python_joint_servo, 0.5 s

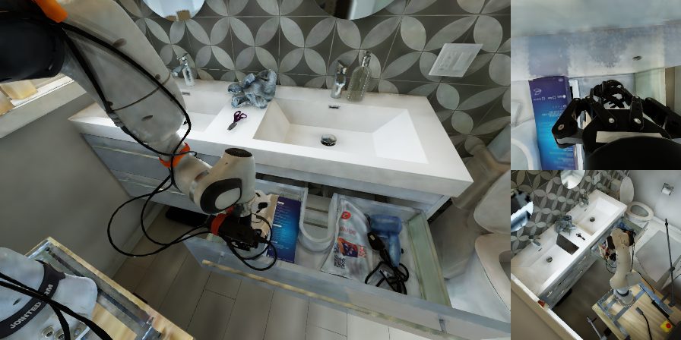R joints -27 38 -8 -131 -15 154 -25, 340 -282 -205, -30 -6 -95, -11 99 -2, 69. Camera 122 -491 451, 61 35 -71, 45 -89 -5
arm.servo_j([-0.470, 0.655, -0.134, -2.287, -0.263, 2.684, -0.428])
arm.gripper.move(0.069)

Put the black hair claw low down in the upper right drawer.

arm.servo_j([-0.473, 0.662, -0.128, -2.278, -0.271, 2.677, -0.425])
arm.gripper.move(0.054)
